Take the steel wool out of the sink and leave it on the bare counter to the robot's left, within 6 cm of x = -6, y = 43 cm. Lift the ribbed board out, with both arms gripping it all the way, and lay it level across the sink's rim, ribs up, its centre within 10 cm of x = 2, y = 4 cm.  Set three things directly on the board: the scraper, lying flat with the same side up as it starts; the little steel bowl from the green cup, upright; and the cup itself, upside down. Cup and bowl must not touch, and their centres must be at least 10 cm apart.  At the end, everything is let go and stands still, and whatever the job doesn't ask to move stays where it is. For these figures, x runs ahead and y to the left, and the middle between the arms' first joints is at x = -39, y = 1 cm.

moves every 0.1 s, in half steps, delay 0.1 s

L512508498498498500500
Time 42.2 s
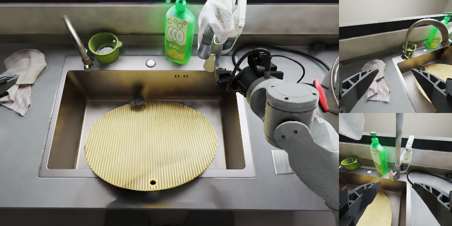C566 R542635342489558581599499515080e598632240 L390636340530559575593501462079e379626217

L523514494496496501500
L557532487492494501500
L580542483490492502500e507508484
L605552476488492500500e490476477
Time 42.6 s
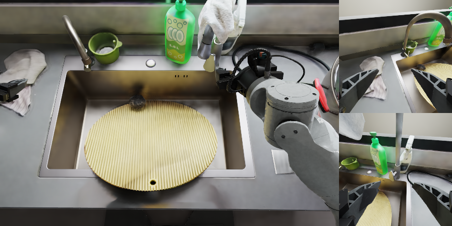C566 R542635342489558581599499515080e598632240 L396640339525562574595500468079e380629217

L604566471485488505500
L612572467483488505500
L620568468482490503500e505514528
L619564470484490503500e514530544
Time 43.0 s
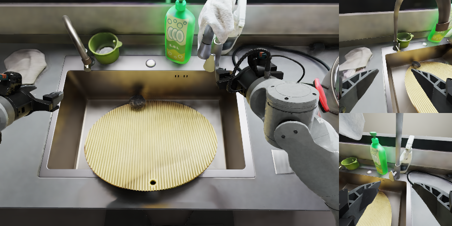C566 R542635342489558581599499515080e598632240 L416653334516570570598500478079e380628216

L619562472486490501500
L621560472486490501500
L618556476486490501500e539544570
L609556486488492500500e538532572
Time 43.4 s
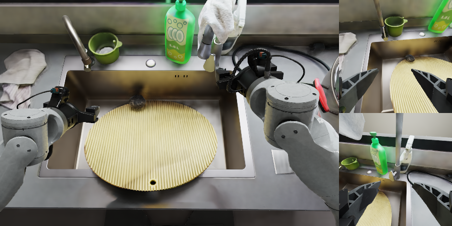C566 R542635342489558581599499515080e598632240 L437666328507577563599500489079e387638226

L594558493488494502500
L583562507490494500500
L571564521492494499500e551526556
L552570541492494501500e537510558
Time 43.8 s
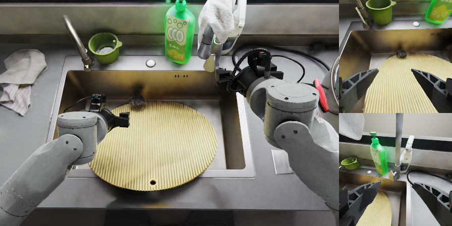C566 R542635342489558581599499515080e598632240 L455678328503582557600499495079e398646239

L540570554494496503500
L532572565
L525574571498498500500
L515568568498496500500
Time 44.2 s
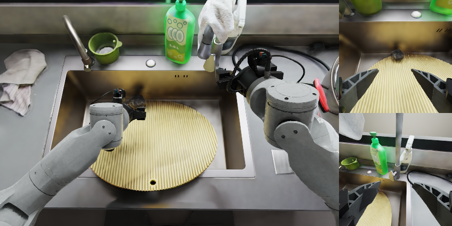C566 R542635342489558581599499515080e598632240 L463692340501583555600500498079e407648249

L514560565
L508542545e523492538
L505528528
L503512514
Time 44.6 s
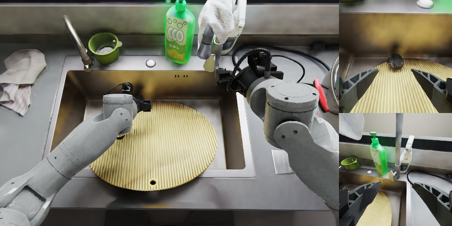C566 R542635342489558581599499515080e598632240 L465703351501584555600500499079e413648256

L503504506
hold
hold
hold
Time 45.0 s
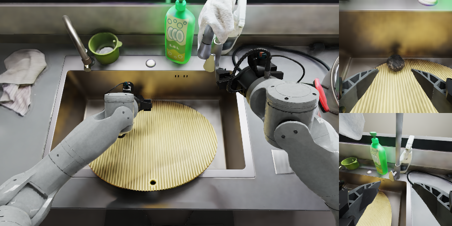C566 R542635342489558581599499515080e598632240 L466704352500584555600500499079e414648257

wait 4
L501508506498498500500
L500518510
L500538524
L500556535
L500562535
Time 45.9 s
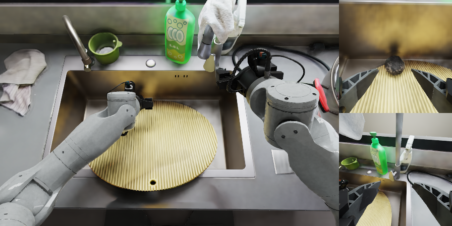C566 R542635342489558581599499515080e598632240 L466709356500584554600500500079e416648259

L498558533
L497546527
L496536523
L497524515
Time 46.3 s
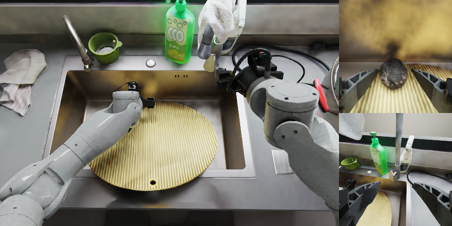C566 R542635342489558581599499515080e598632240 L467719362500584554600500500079e422647264

L496514509
L496506503500498500460
L500502500500498500460
L500500500500500500460
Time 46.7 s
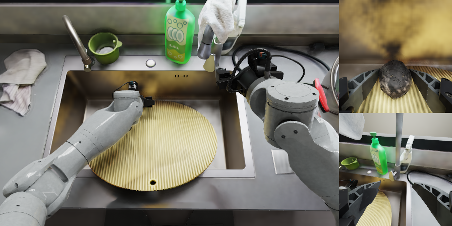C566 R542635342489558581599499515080e598632240 L466722364500584554600500500065e423646265

L500500500500500500460
L498500498500500500460
L498502498500500500460
hold
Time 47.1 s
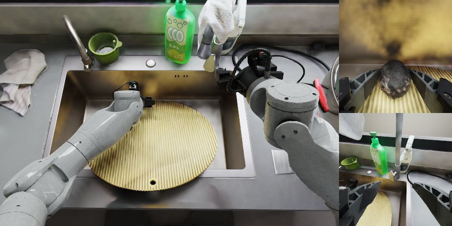C566 R542635342489558581599499515080e598632239 L467722364500584554600500500062e423646265

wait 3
R498508488499500506500 L501486494
R496516476498500513500 L500474488
R494536446495502529488e537466416 L502440475
R490552423494504542488e536466373 L501416463
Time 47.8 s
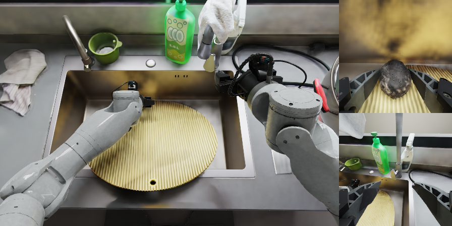C566 R541636339483556581599508515078e599632233 L466718361499584554600501501062e421647263

R492574402489494551484 L501400453
R490582392485488562489 L496400444504500497490
R499586384485498564484 L481406432508498499490
R502590382489510559489 L473412422510498498490
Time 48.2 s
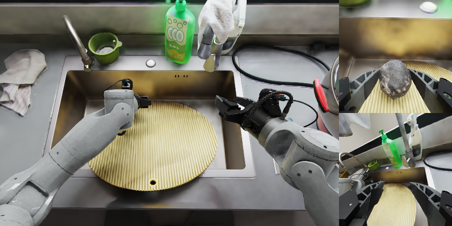C566 R537647321458548577587545519058e598630204 L464699351499583555600501502062e413648256

R494580391485518552484 L463424411510498498490
R487576399478520547489 L457430410510496500490
R475562409476518547489 L446442414512496500490
R468558412473516550494 L440446420514496499490
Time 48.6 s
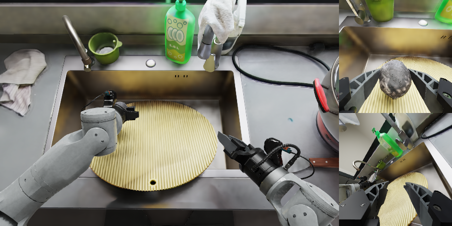C566 R534660301449538578565576506040e580627174 L455684334497579561600500505062e399645243

R463550421469520551500 L423454425513494502490
R458546428464522549500 L416460432513494502490
R452538436460522548500 L397466440515492503490
R448534438458524546500 L388470443517492503490e408318432
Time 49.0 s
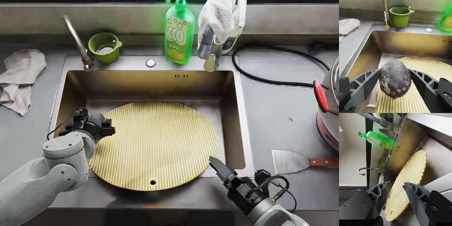C566 R527670286447536577533592479036e567620163 L439675320493572569599499510062e382629228

R443528447463522541500e431478468 L378478447519494503490e435152555
R445526453466520539500e434482476 L376484448522498500490
R449522475478512524488 L365488454522494508490e533220602
R453522490490504510488 L340490450519484515490e544314561
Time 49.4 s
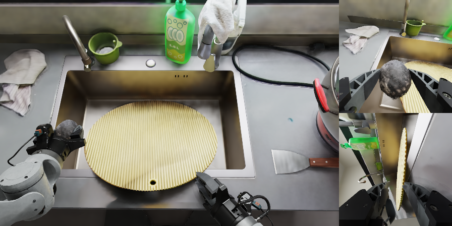C566 R516675276447541575503589454034e556617157 L420671312492563577599495515062e370587228

R468514502496502503490 L334498462519482515490e528408521
R478510504498500502495 L365514472516486511490
R491504504 L405528483511490506490
R496502503 L431534488509492504490
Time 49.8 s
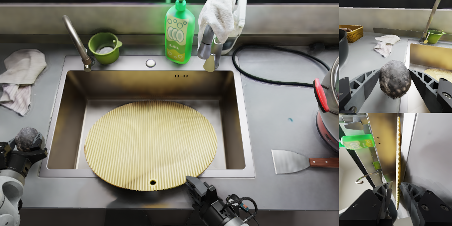C566 R510678276447541574500587451022e553618157 L393671306480550584597499524062e375568234

R500502500 L462538493505496503490e480550471
L483542495e482554469
L494526499
L494516501
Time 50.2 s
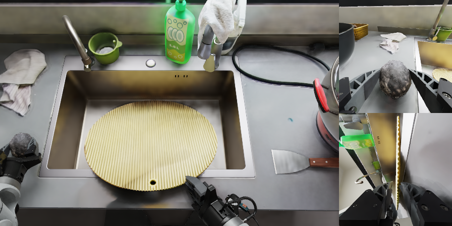C566 R510678276447542574500587451021e553619158 L386678305477548585597500526062e372576230

L498508500
hold
hold
hold
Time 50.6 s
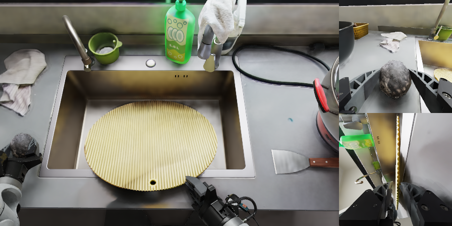C566 R510678276447542574500587451021e553619158 L386680305477547585597500526062e371578229

L498500500500498500518
L500500500500498500518
L500500500500500500515
hold
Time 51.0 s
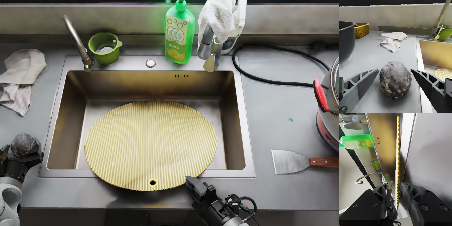C566 R510678276447542574500587451021e553619158 L386680305476547585596500527077e371578229

hold
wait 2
L502490487
L506482477
L518466456499500496500
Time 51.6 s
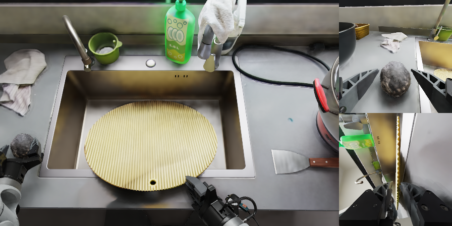C566 R510678276447542574500587451021e553619158 L386678304476547585596500527078e372576229

L527454436501500494500
L556464431505504475492e513456481
L581480430508506456492e500486421
L591490441510504445486
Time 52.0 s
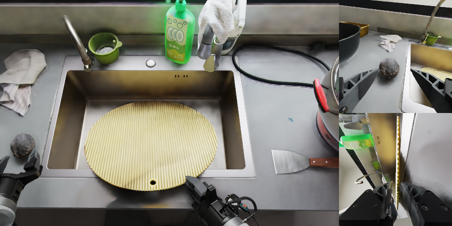C566 R510678276447542574500587451021e553619158 L395671292485547587596487523073e374568228

L596496450513504439490
L592500459509502439485
L583502464506500442489
L584506470497498442493
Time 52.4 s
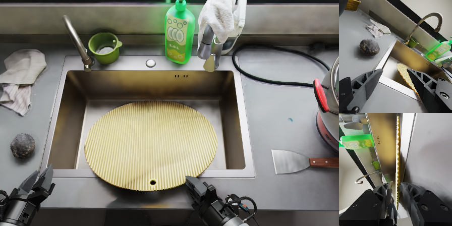C566 R510678276447542574500587451021e553619158 L415670282508542590582446518055e373573213

L584510472491496439500
L588508480484496436500
L586512482478496437500
L581510489477494439500
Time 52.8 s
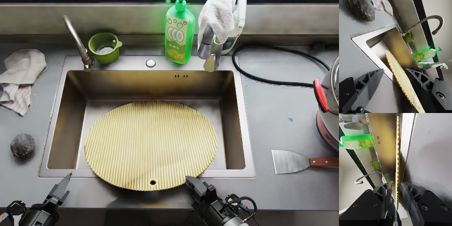C566 R510678276447542574500587451021e553619158 L432672277524543587549418527051e372579212

L580510491475494440500
L576510494477496443500
L574510494478496447500
L561512501486498468477
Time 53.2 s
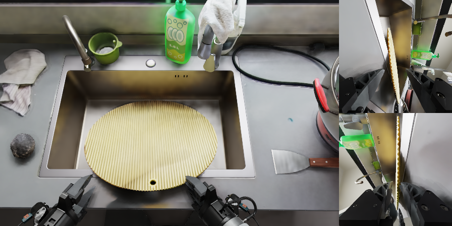C566 R510678276447542574500587451021e553619158 L448675275539545580510411545051e370586215

L552512507495498485477
L536508506499500494480
L523506504500502498491
L509504502
